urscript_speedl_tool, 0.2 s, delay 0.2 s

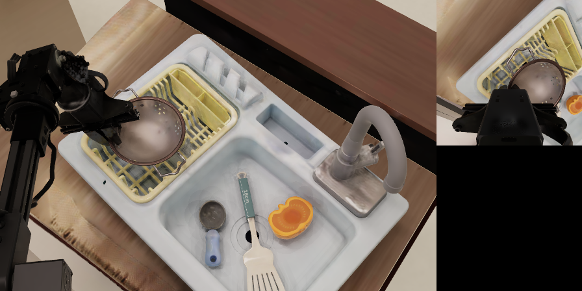R -137 625 320, 25 97 1, 97 -25 8, 7. Camera 746, 0 90 44, 100 0 0

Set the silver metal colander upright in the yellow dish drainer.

speedl(in_tool([0.015, -0.005, 0.038, 0.00, -0.01, -0.01]), a=5)
rq_move(255)
